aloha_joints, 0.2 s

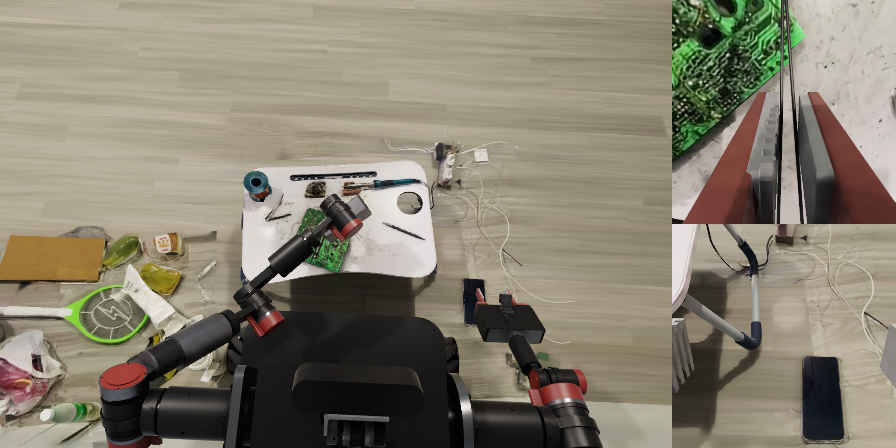R joints 65 -70 -71 -135 28 63 1, 307 -394 118, 77 2 -64, 1 -100 -2, 70. L joints -128 -122 128 -55 -4 87 -85, 500 -9 71, 18 -21 -96, 56 -78 28, 7. Camera 40 34 1248, 37 0 -93, 4 -100 1
[-2.241, -2.133, 2.238, -0.957, -0.064, 1.524, -1.477, 0.10, 1.139, -1.229, -1.244, -2.363, 0.480, 1.105, 0.022, 1.00]

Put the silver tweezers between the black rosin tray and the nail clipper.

[-2.263, -2.107, 2.185, -0.944, -0.001, 1.535, -1.697, 0.04, 1.139, -1.229, -1.244, -2.363, 0.480, 1.105, 0.022, 1.00]
